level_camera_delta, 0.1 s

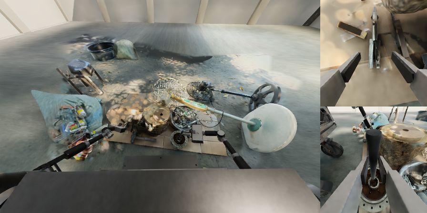R 207 798 317, -88 44 19, 21 1 98, 16. L -439 968 454, 11 87 48, 95 4 -29, 54. Base. Camera 1085, 0 78 62, 100 1 0

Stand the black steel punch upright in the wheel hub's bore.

R499509500500500500484 L500500500500500500501 B500500500
